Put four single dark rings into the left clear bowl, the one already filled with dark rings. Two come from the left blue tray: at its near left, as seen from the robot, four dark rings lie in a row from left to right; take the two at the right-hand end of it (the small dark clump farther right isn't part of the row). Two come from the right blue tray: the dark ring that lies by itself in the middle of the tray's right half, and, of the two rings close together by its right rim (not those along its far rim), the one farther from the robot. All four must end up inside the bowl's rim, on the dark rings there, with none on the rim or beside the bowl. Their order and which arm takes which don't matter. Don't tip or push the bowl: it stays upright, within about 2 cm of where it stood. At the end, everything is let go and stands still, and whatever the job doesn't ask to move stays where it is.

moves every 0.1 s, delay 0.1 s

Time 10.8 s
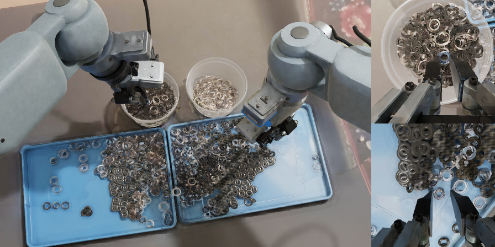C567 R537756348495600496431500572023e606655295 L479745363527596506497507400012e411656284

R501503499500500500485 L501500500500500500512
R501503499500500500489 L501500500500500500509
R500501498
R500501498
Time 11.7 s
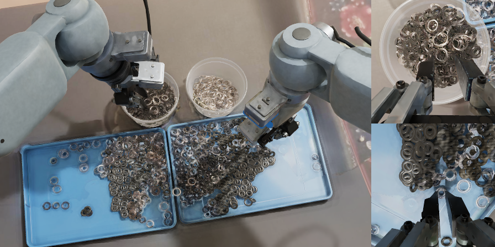C567 R537755347495600495431500573010e607654295 L478744363527596506497507400023e410655284

R480459508499510505500e502482508 L485473480
R463455514500514508500e494483513 L475484465
R452457517500517508500 L471495455
R438470518499518509500 L466506446499501503500
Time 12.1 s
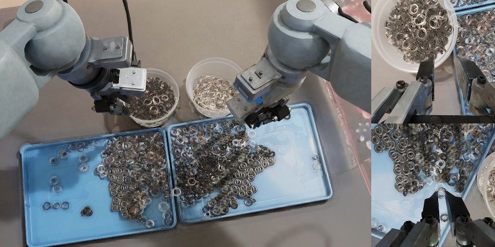C567 R528741350487599495445497583010e605650298 L469737353526596506497507400023e399652276

R433482521499519509500 L466507445498502507500
R434494521499516508500 L468508446497503508500
R436499519498513507500e457507516 L467510445497503508500
R447504516499507504500e458502515 L470516451497503508500
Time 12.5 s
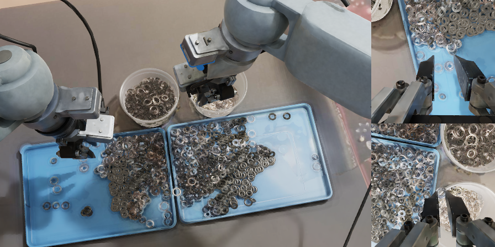C567 R501734358475597498467493594010e592653305 L454741333517598504495505400023e386649263

R458507515 L474520456497502507500e485491478
R471508511 L481522467498502505500
R478507508 L483522473498501504500
R491504507 L491516482
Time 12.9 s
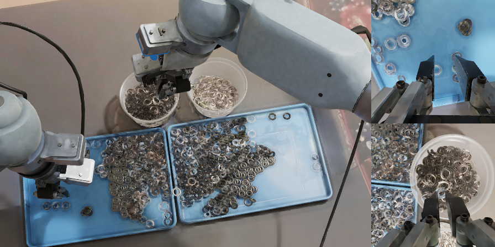C567 R485737363472596499470493595010e578654309 L443749319508600501493501400023e380647254

R497501503 L493511487
R501500502 L496505494
L498501497
hold
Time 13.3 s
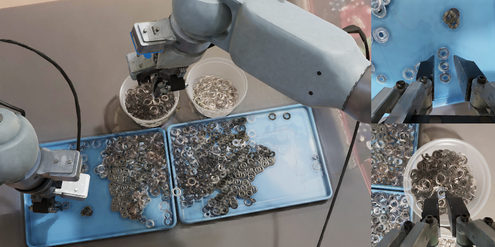C567 R484738364473596499470493595010e575654310 L441753314507600500493500400023e379647252

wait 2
R499503501 L500502500
R499507501 L500505500
R498511500 L500508500
R498513499 L501509500
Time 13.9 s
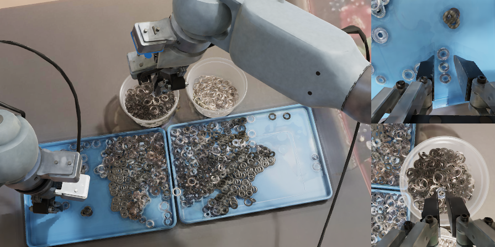C567 R484739365473596499471492595010e575654310 L440754314507600500492501400023e379647252

R499513499 L501508499
R499512499 L500507499
R499509498 L500506500
R499506498 L500505500
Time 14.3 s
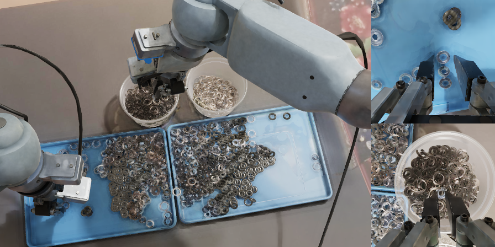C567 R483744365473596499471492595010e573656309 L441757314507600500492501400023e379649252

R499503499 L500503500
R499502499
R499501498499500500513 L500502500500500500486
R499501498499500500513 L500502500500500500486
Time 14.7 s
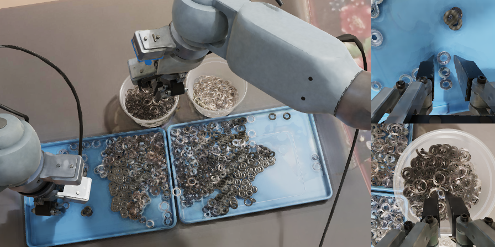C567 R484745365473596499471493595012e573656309 L441757314507600500492501400019e380649252

R499501498500500500510 L500502500500500500490
R499500498
hold
hold
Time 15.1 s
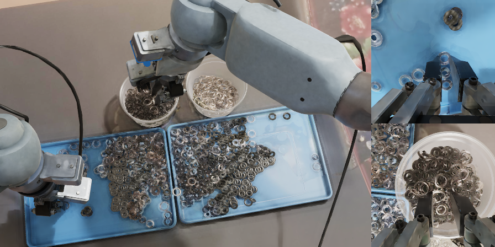C567 R483745364473596499470493595021e573657309 L441757314507600500492501400012e380649252

hold
R503492500 L500494500
R505484499 L501486501
R513475496 L505474507500500499500
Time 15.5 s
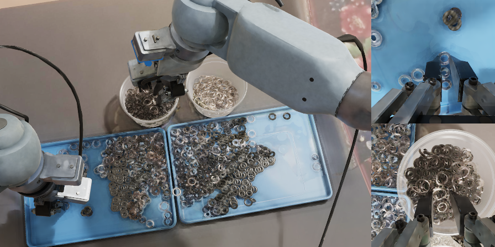C567 R484743364473596499471493595021e575656309 L441756314507600500492500400012e380649252

R521471493e530483501 L510467515501500497500
R538479489e544485494 L521465530503499494500e504500510
R550489485 L528467539503498493500e510504518
R558497480500500499500 L536474547503498492500
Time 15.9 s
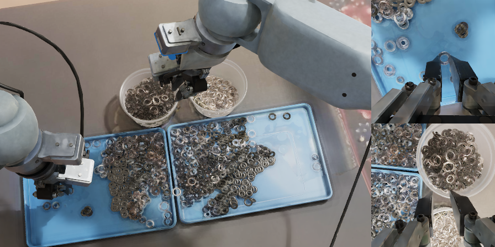C567 R496735361473596499471493595021e588651307 L446745321512599501493501400012e381647255

R557499477499500498500 L536480551503498493500
R557498478499502496500 L537485553503498492500
R558498478499503494500 L537488554503498492500
R559499478500503493500 L533492551503498495500
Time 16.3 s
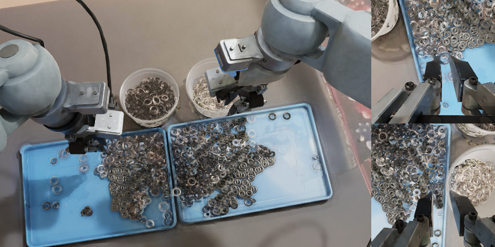C567 R521735353478597499474495596021e607647298 L463738339523597504495505400012e390651267

R559500478500503492500 L531494547502499497500
R558506478499504492500 L526499539
R556512479499504493500 L520503533
R548524483500503493500 L513505524
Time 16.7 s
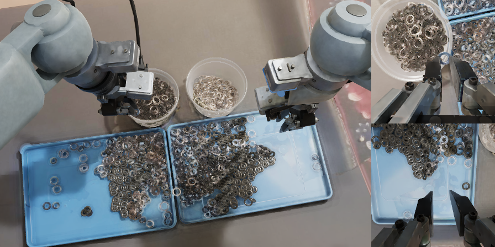C567 R545736345488599500479498598021e620643288 L476737356527596506496508400012e402653279

R538532486500503494500 L510505517
R525532488499502496500 L504503509e507494509
R522529491499502496500 L501500504e502493505
R514520495 L497499502
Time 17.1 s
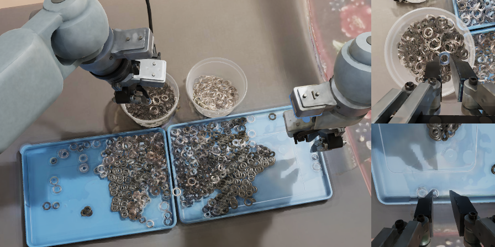C567 R559748340496600500483500599021e625643282 L480739361527596506496508400012e408653284

R510514496 L498499501
R505507499
R502503499
hold
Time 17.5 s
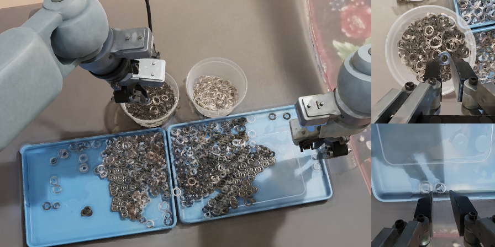C567 R562752338497600499483500599021e626644281 L479739361527596506496508400012e408652284

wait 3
R499503501 L501503500
R498506502 L501507500
R498508502 L501510500
R499508501 L502512499
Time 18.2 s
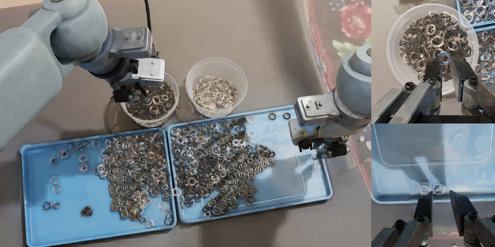C567 R562754339497600499483500599021e625645282 L479740362527596507497508400012e408652284

R500507500 L502512499
R500506500 L501512499
R500505500 L501509499
R500504500 L501507499
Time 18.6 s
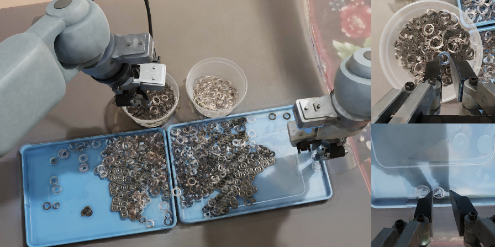C567 R562756339497600499483500599021e624646282 L479744361527596507497508400012e409654284

R499503500 L501504500
L501502499
hold
hold
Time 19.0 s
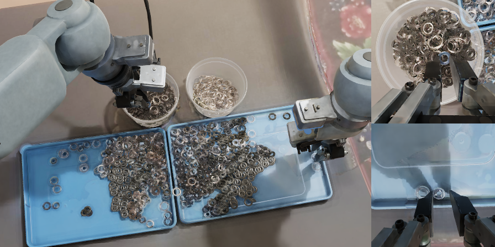C567 R562756339497600499484500599021e624646282 L479745361527596507497508400012e409654284

R499501500500500501486 L501501500500500500512
R499501500500500501486 L501501500500500500512
R500501500500500500490 L501500500500500500509
hold
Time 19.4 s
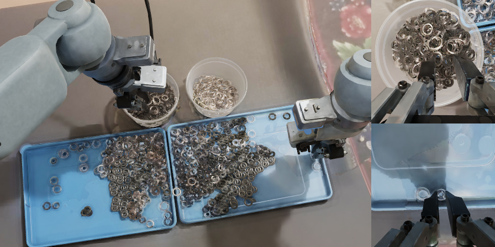C567 R561757339497600499483500599010e624646282 L480745361527596507497508400021e409654284

hold
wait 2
R500491500 L498491499
R499483500 L497482497
R490469504500499502500 L487470491
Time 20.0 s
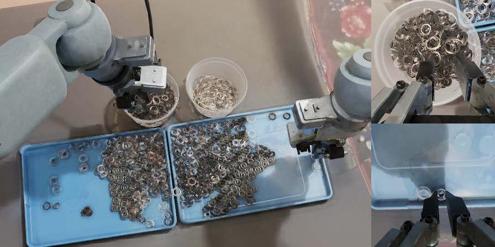C567 R562754339497600499483501599010e624645282 L479742360526596506497507400023e406653282

R481461507501498503500 L480465484
R464456513501497506500 L465470472
R451457514501496508500 L457477462
R439469518501496508500 L451483456
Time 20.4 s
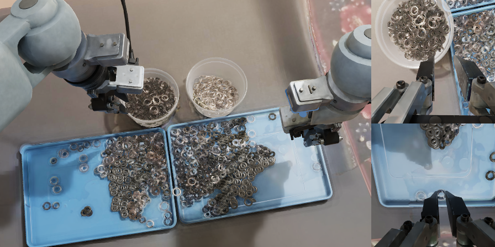C567 R552741341492600499481500598010e623643285 L468732353526596507497508400023e396648276

R434480518501496508500 L453485455
R433491518500496508500 L462488461
R434496520501496508500 L466490467
R433498520501496508500 L477492475e482484474
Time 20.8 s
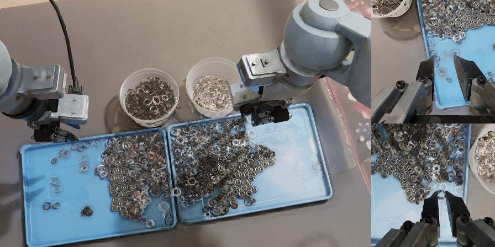C567 R526735349482598499475496597010e611646295 L449727338526596507497508400023e380643259

R433498519500496508500 L481493481e487485480
R437498519500498505500 L491496491
R440499520 L497498497
R449503517
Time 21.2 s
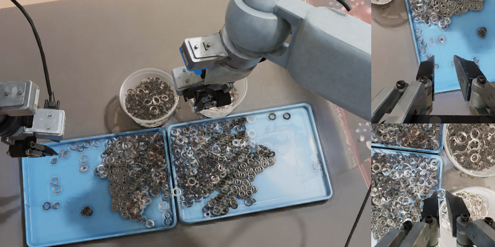C567 R500735356473596498470494595010e594651305 L442725332527596507497508400023e376638251

R459507514
R474508511
R481506509
R492503506 Le499494502
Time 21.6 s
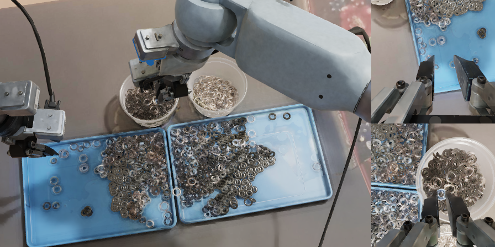C567 R484737361473596498471494595010e578653310 L442725332527596507497508400023e376638251

R498501503 Le499494502
R500499502 L498500500
hold
hold
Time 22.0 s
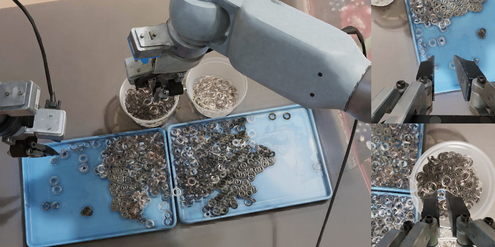C567 R483738362473596499471493596010e576653310 L443725332527596507497508400023e375637252

hold
hold
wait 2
R500504500
R500508500
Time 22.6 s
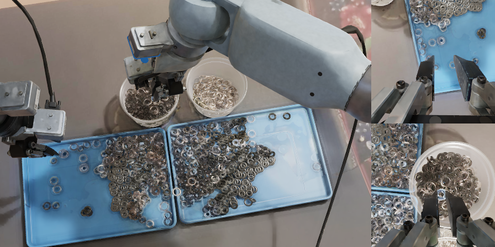C567 R483738362473596499471493595010e576653310 L443725332527596507497508400023e375637252

R499513499
R499516499
R499514499
R500511499
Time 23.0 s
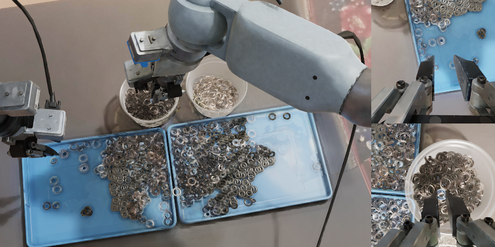C567 R482743362473596499471493595010e575655310 L443725332527596507497508400023e375637252

R500506499500500500512
R501503498500500500512
R501502499500500500510
hold
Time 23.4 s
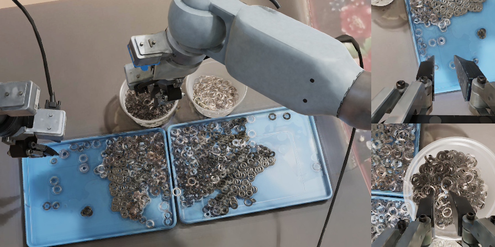C567 R482744362473596499471493595019e574655309 L443725332527596507497508400023e375637252

hold
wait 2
R502493499
R503484498
R507471497
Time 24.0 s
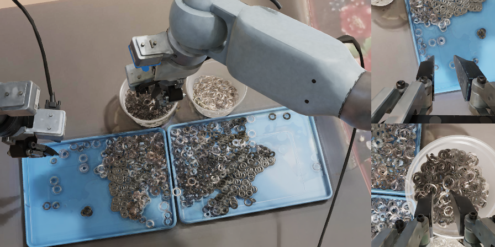C567 R484742362474596499471493595021e577654309 L443725332527596507497508400023e375637252

R510462495
R516462493
R519465490
R518474491
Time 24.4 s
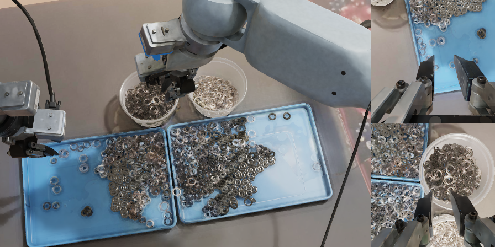C567 R491729359474597499471493596021e584649309 L443725332527596507497508400023e375637252

R513480492
R505489495e511488501
R500495497e504491502
hold
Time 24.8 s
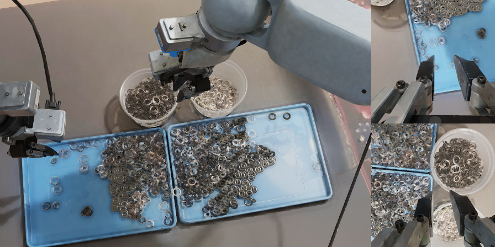C567 R494725357473596499471493595021e590646309 L443725332527596507497508400023e375637252

hold
hold
hold
hold
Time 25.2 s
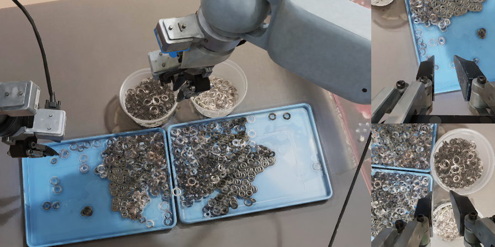C567 R494725357473596499471493595021e590645309 L443725332527596507497508400023e375637252

hold
hold
hold
hold
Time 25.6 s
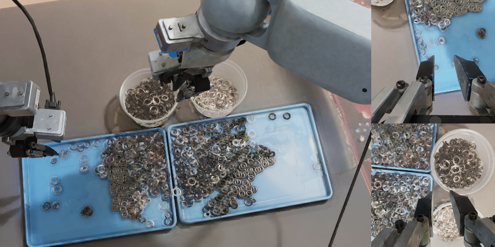C567 R494724357473596499471493595021e590645309 L443725332527596507497508400023e375637252

hold
hold
hold
hold
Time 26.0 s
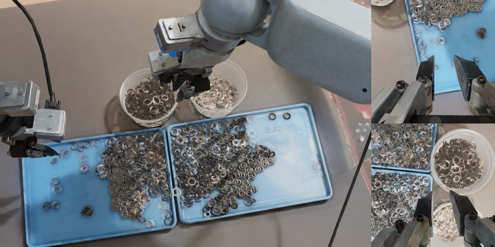C567 R494724357473596499471493595021e590645309 L443725332527596507497508400023e375637252

done
